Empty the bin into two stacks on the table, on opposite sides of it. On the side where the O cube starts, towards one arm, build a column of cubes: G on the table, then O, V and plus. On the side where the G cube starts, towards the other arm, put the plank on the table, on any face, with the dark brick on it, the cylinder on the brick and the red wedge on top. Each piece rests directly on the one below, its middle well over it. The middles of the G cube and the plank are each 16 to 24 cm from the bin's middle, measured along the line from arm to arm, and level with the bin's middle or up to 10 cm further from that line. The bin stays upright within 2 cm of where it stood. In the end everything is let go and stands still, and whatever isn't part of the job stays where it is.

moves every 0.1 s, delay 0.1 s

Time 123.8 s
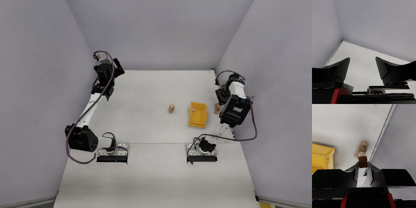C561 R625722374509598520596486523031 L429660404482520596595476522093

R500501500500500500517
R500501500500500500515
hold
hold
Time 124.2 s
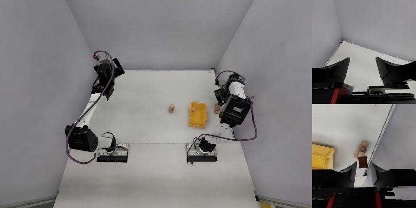C561 R625722374510598520596486523047 L429660404482520596595476522093

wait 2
R501488498
R502476497
R502476497
R502477499
R501482500
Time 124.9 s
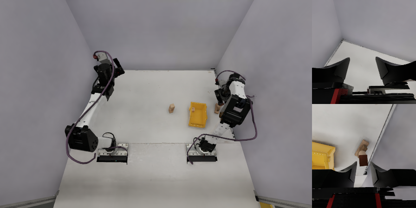C561 R625721373509598518596487523047 L429660404482520596595476522093

R501486499
R502486500
R502486502
R502486503
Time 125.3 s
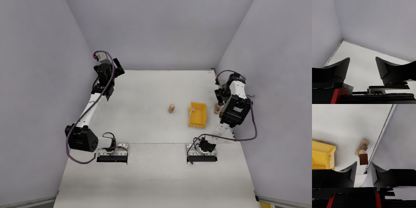C561 R624720373508598517596488523047 L429660404482520596595476522093

R502488502
R501492501
R500494499
R501496500
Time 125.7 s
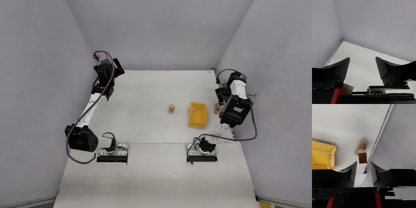C561 R625718373509598518596487523047 L429660404482520596595476522093

R501497500
hold
hold
R499482498500502500500
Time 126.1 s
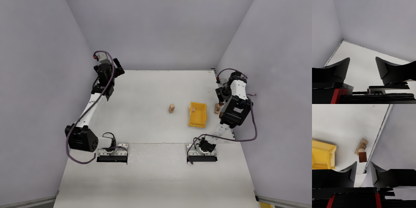C561 R625717373509598519596486523047 L429660404482520596595476522093

R497463496500504500500
R486467494500511502500
R474481490499517504500
R467500486498523507500
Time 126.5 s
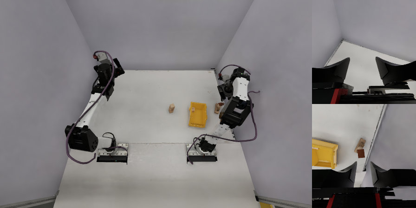C561 R625707374511597522597485519047 L429660404482520596595476522093

R466511489498527508500
R467515491499529508500
R470514491500531508500
R471511493501532507500
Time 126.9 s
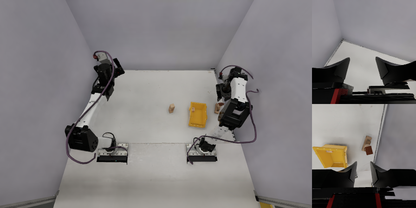C561 R616707372509598520600491498047 L429660404482520596595476522093

R472510495502532507500
R473510496502532506500
R473511496502532506500
R474511497502532506500
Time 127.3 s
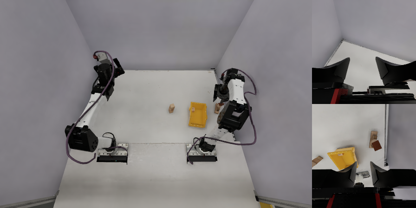C561 R608707369509598519596497471047 L429660404482520596595476522093

R474511497502532506500
R475511498502532506500
R475511497502532506500
R475511497502531506500
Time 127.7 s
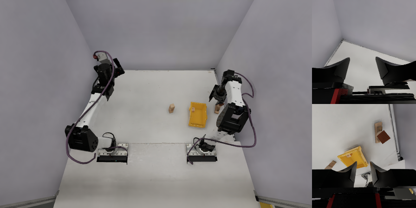C561 R601708368508598520584504447047 L429660404482520596595476522093

R476511497502532506500
R476511498502532506500
R476512498502532505500
R476512498502532505500
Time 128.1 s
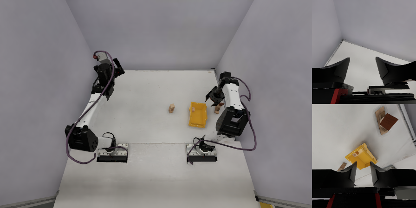C561 R593708367507598520567510426047 L429660404482520596595476522093

R476512498501532505500
R477512498501532506500
R477513498501532506500
R476514497501532506500
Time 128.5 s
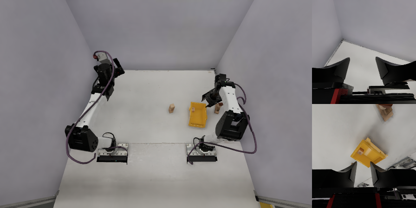C561 R585709365507598521545516412047 L429660404482520596595476522093

R475513496501533505500
R476514497501533505500
R477515497501533505500
R485525498500531505500
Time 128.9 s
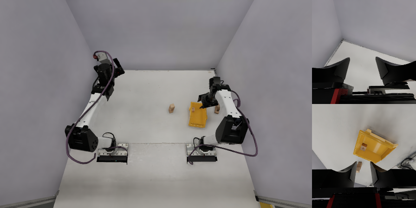C561 R577710364506597522520520404047 L429660404482520596595476522093

R492532499500527504500
R499531501499521502500
R501529502498514500500
R502524503497509499500
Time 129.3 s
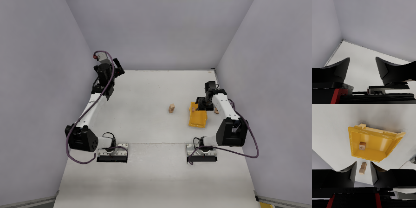C561 R573715363506598520497521402047 L429660404482520596595476522093

R502526501496505498500
R502528497494504498500
R502527496493503498500
R503518497496502498500
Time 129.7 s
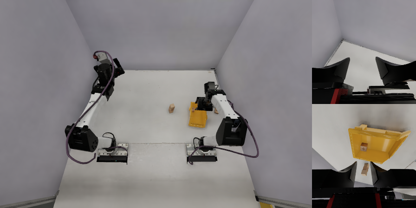C561 R573717364506597521493522403047 L429660404482520596595476522093

R503509499499502498500
R503508498
R503508497498502498500
R503509497498502498500
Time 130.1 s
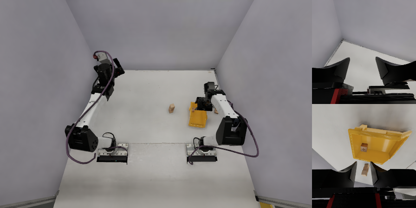C561 R573718365506597522493522403047 L429660404482520596595476522093

R503511497497502498500
R503511497497502498500
R503511497497502498500
R503511497497502499500
R502510497497501499500
